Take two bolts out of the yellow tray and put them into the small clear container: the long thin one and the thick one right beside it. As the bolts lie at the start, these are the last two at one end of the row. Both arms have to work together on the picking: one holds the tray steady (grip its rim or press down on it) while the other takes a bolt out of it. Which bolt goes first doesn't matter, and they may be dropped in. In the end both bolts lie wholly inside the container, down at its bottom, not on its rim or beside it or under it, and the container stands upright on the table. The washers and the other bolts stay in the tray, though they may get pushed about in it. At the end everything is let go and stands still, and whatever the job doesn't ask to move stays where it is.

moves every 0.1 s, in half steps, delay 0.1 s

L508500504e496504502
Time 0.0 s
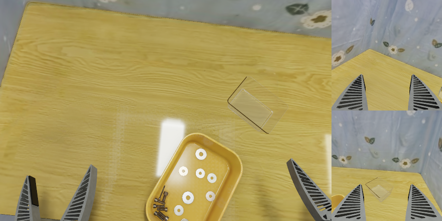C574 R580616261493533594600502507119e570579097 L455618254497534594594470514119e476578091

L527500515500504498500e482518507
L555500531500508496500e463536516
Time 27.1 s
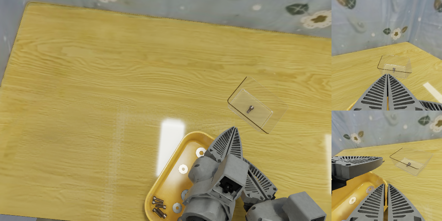C574 R549649263473555579596523516007e568598112 L547638281545549575585500448000e452620166

L538496536502508500500
L536500536500508500500
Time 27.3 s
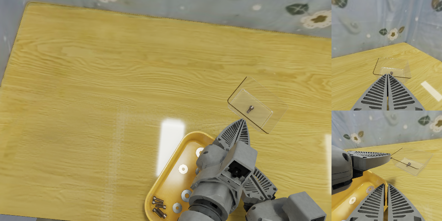C574 R549649263473555579596523516007e568598112 L551638285548549573584501445000e453620171

L548508540496510502500e514490577
L550506546496510504500e518484585
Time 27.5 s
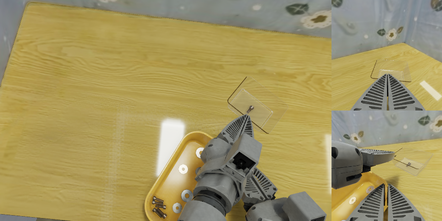C574 R549649263473555579596523516007e568598112 L555639287550549571582500443000e454620175

L534502540498508504500
L529504531498506504500
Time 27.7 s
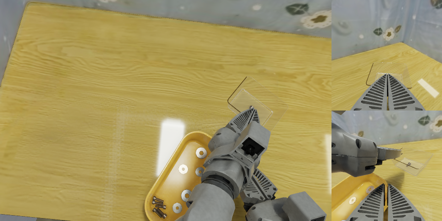C574 R549649263473555579596523516007e568598112 L560640293552551569580500440000e456618184

L527508523496506504500
L525506519496506504500
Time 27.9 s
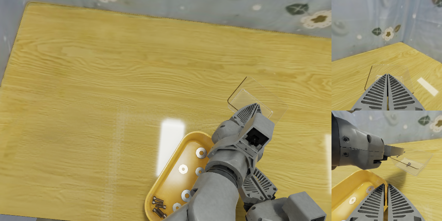C574 R549649263473555579596523516007e568598112 L561641295552552568579500439000e457617187

L519504515
L518504511498504502500
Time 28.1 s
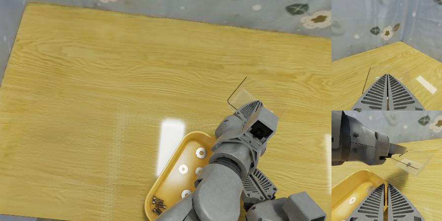C574 R549649263473555579596523516007e568598112 L563642297552554566578500438000e459616191

L516504509
L514502509
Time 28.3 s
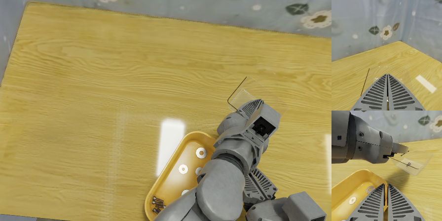C574 R549649263473555579596523516007e568598112 L564642298553554565578500437000e459616193

L514502507498504502500e499490524
L514500507e497488526
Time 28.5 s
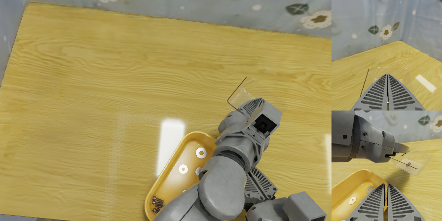C574 R549649263473555579596523516007e568598112 L566642298554555564577499436000e460615195

L506500510
L504504506
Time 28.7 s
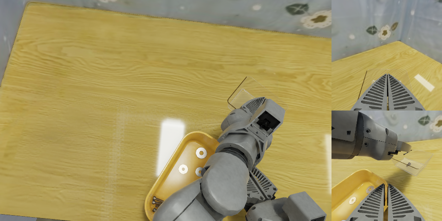C574 R549649263473555579596523516007e568598112 L567643299554555564577500436000e460614196

L504502504
L504500502
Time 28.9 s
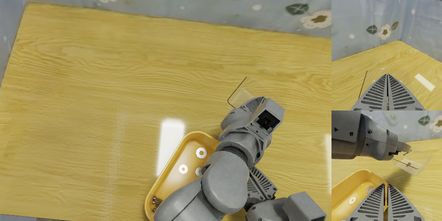C574 R549649263473555579596523516007e568598112 L567643299553556564577500436000e460614197

L504498500
L504498500
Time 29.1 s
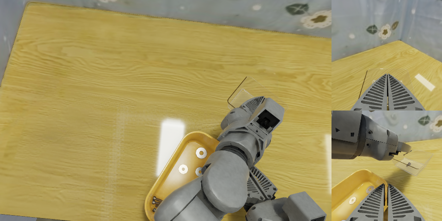C574 R549649263473555579596523516007e568598112 L567643299553556564577500436000e460614197

L504498500
hold
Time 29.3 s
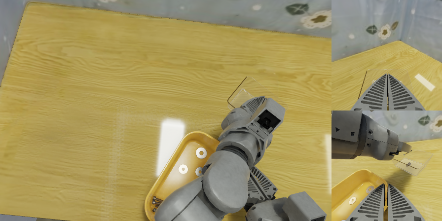C574 R549649263473555579596523516007e568598112 L567643299553555564577500436000e460614197

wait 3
L492506508496500502500
L485512517494500504500
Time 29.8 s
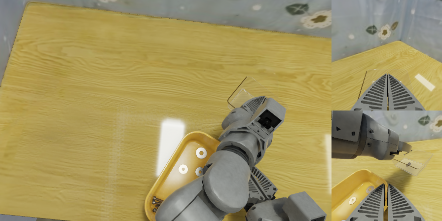C574 R549649263473555579596523516007e568598112 L567643300553556563576500436000e460613198

L479518521494500506500
L481522519496502506500
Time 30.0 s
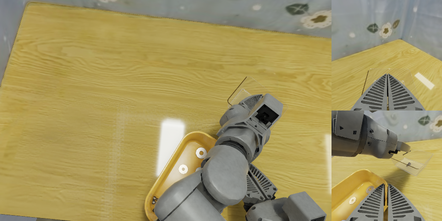C574 R549649263473555579596523516007e568598112 L566645302552558562576500436000e460612200

L485526511
L490530508
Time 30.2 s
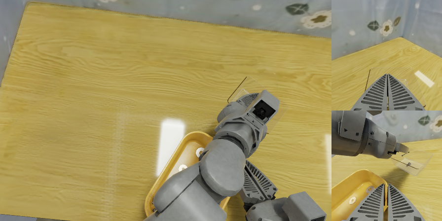C574 R549649263473555579596523516007e568598112 L564647303552560561576501435000e459612201

R500500500500500500527 L496520504498498500522
R500500500500500500527 L496512500498500502522e494496506
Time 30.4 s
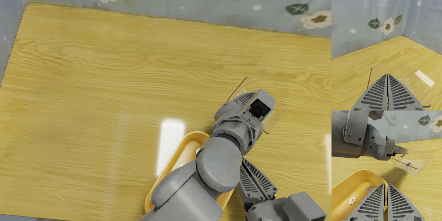C574 R549649263473555579596523516016e568598112 L564649304552560561576500435007e458611201

R500500500500500500518 L496504498498500502515e492496506
L496502502
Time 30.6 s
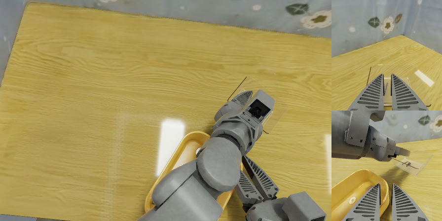C574 R549649263473555579596523516031e568598112 L564649304552560561576500435019e458611202

L496504500
L496504498
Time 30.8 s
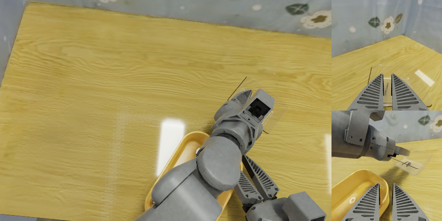C574 R549649263473555579596523516033e568598112 L564649304552560561576500435020e458611202

L498504498
R500486496502502500500 L498488498
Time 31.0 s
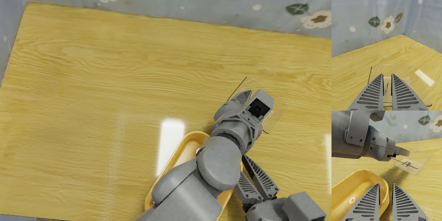C574 R549649263473555579596523516033e568598112 L564649304552560561576500435020e458611202

R502474492506502500500 L500472500
R503458488508504500500 L498452496506500494540
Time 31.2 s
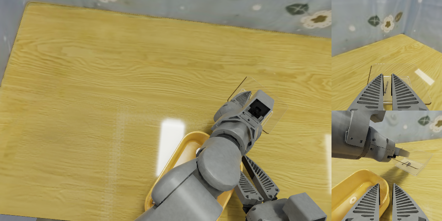C574 R549647262474553580596523516033e568596110 L563648303551561560576500435020e458611202

R503450484510504500500 L497444488512500491540
R503452484510504502500 L493454478515500487523
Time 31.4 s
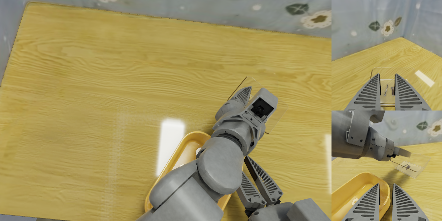C574 R549642261475551582596523516033e568593107 L564642302553557563576501435056e457612200

R505460484508504500500 L491462476515498485500
R502478490 L491478482510498490500e457506468
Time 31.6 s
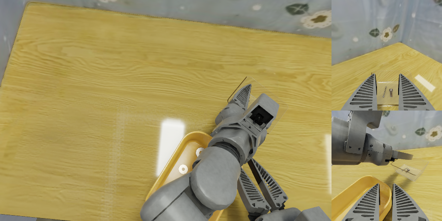C574 R549638259475548584596523515033e568589104 L563638300556551565576500435059e453613196

R500490496 L492488490506498494500e467500484
R500496500 L494490494506500496500
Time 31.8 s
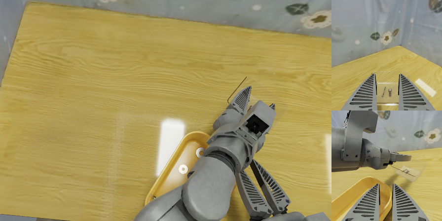C574 R549638259476548584596523515033e569588103 L562637298556549567576500436059e450613194

R502496500 L496488494506500494500
L500492492
